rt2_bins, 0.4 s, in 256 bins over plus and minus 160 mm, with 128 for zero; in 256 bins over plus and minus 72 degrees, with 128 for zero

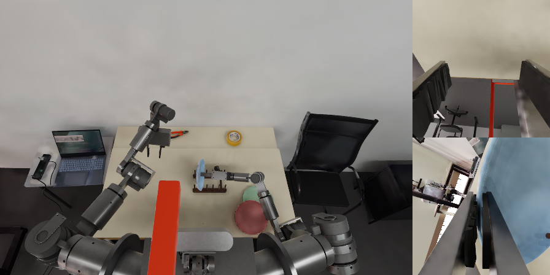R 457 -24 220, 23 91 -34, 35 -41 -84, 4. L 536 248 306, -38 12 -92, -6 -99 -11, 56. Camera -131 -3 1478, 56 -3 -83, -1 -100 2

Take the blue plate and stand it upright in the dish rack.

0 128 131 121 125 128 128 255 128 128 128 128 128 128 108
